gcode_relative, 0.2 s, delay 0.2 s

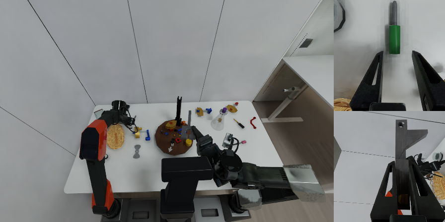R 202 -80 356, 94 34 -1, 4 -14 -99, 14. L 466 264 45, 47 -16 -87, -33 -95 0, 32. Camera -75 21 831, 62 0 -79, -3 -100 -2

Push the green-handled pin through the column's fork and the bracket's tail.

T1 G91 G1 X0.0 Y0.0 Z0.0 A0.0 B0.0 C0.0 S0.0
T2 G91 G1 X2.7 Y-0.8 Z-7.9 A-0.6 B0.8 C0.5 S33.1
